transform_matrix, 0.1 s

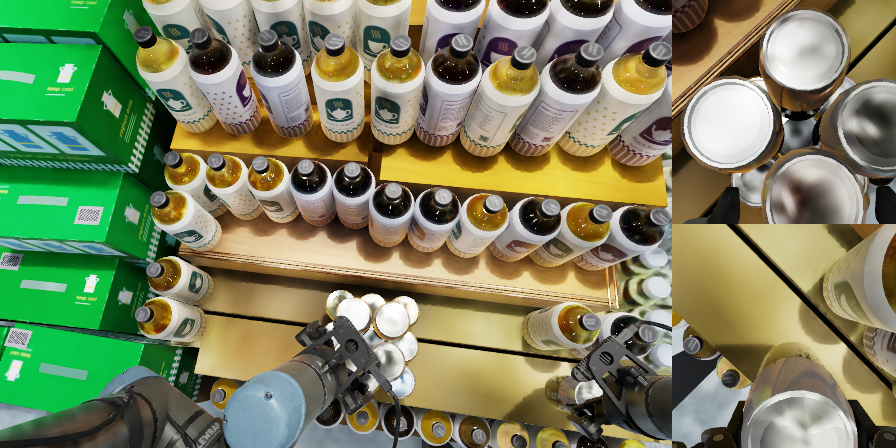R 279 -413 179, 0 0 -100, 71 -70 0, 64. L 289 4 233, 24 -24 -94, -70 -71 0, 87. Camera 288 -30 950, 31 12 -94, 14 -99 -8
right matrix: 0.700 0.714 -0.001 0.279 0.714 -0.700 -0.002 -0.413 -0.002 0.000 -1.000 0.179; gripper: 0.064
left matrix: 0.670 -0.703 0.238 0.289 -0.662 -0.711 -0.236 0.004 0.335 0.001 -0.942 0.233; gripper: 0.087

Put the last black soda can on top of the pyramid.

right matrix: 0.701 0.713 0.000 0.287 0.713 -0.701 0.001 -0.346 0.001 0.000 -1.000 0.227; gripper: 0.023
left matrix: 0.672 -0.703 0.232 0.291 -0.667 -0.711 -0.224 0.022 0.322 -0.004 -0.947 0.274; gripper: 0.088
